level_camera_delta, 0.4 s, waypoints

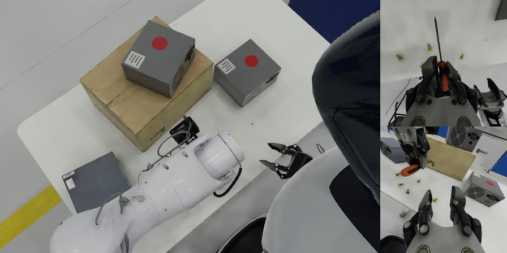R 209 963 291, -87 7 49, 46 -26 85, 41. L 57 976 281, 2 95 30, 78 -20 59, 17. Camera 1082, 0 93 36, 100 0 0

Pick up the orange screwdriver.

R498500501500500500499 L530495536501479497483
